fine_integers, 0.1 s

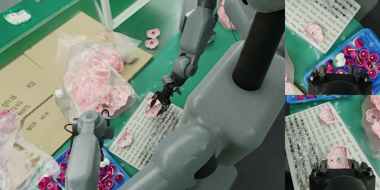R 285 -27 62, 13 48 -87, 96 -28 -1, 55. L 313 308 133, 0 0 -100, -70 71 0, 58. Camera -13 417 1108, 33 -39 -86, -77 -64 0
28478,-2711,6182,-22080,-16554,-5834,5478,31309,30817,13315,-11929,29049,56,5790

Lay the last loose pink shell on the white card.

28296,-2608,5095,-22009,-16630,-5819,1418,31306,30826,13324,-11933,29045,51,5856
